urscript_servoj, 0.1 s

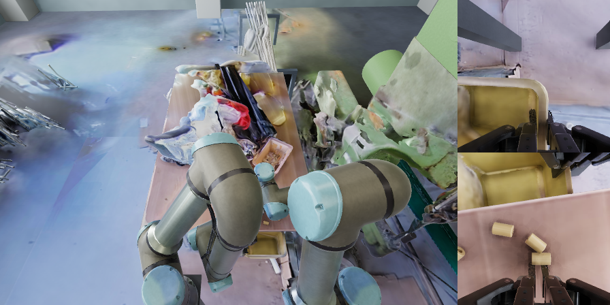R joints 105 -72 135 -153 -91 25, 360 -40 16, 0 0 -100, 16 99 0, 9. L joints 22 -55 157 -205 -95 -68, 219 21 -44, 0 -24 -97, 0 97 -24, 12. Camera -118 79 1039, 62 1 -78, 0 -100 -1
servoj([1.8400, -1.2531, 2.3476, -2.6707, -1.5841, 0.4382]) # right
rq_move(230) # right
servoj([0.3759, -0.9670, 2.7390, -3.5805, -1.6605, -1.1940]) # left
rq_move(219) # left

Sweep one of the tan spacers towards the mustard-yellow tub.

servoj([1.8620, -1.2708, 2.3775, -2.6838, -1.5842, 0.3512]) # right
rq_move(228) # right
rq_move(254) # left
